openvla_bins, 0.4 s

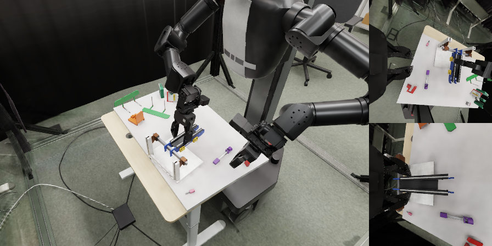R -23 86 1123, -17 82 55, 69 50 -52, 56. L 197 158 971, -34 46 82, 62 -55 56, 22. Camera 964, 0 -72 -70

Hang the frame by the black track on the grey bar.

128 128 128 128 128 128 190 128 128 128 128 128 128 62
